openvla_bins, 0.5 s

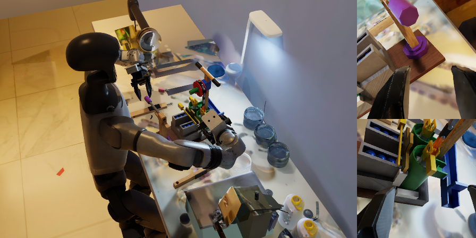R 111 13 1153, -27 -34 90, 77 -63 -1, 59. L -125 -83 1294, 22 92 -32, -92 30 24, 32. Camera 1028, 0 -67 -75

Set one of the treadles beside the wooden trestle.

128 128 128 128 128 128 189 129 130 140 186 165 140 118
